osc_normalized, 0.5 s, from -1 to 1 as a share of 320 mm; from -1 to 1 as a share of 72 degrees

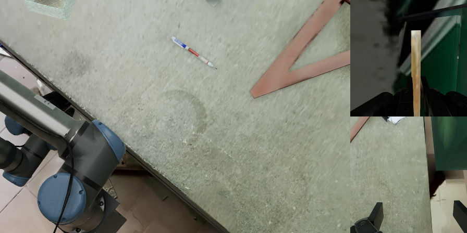R 371 -320 410, 47 -2 -88, -1 -100 2, 88. L 293 595 -238, 79 0 -61, -61 1 -79, 12. Camera 85 -34 1262, 22 19 -96, 64 -77 0

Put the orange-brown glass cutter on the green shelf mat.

[0.000, 0.000, 0.000, 0.000, 0.000, 0.000, -1.00, 0.001, 0.001, -0.001, 0.000, 0.000, 0.000, 0.94]
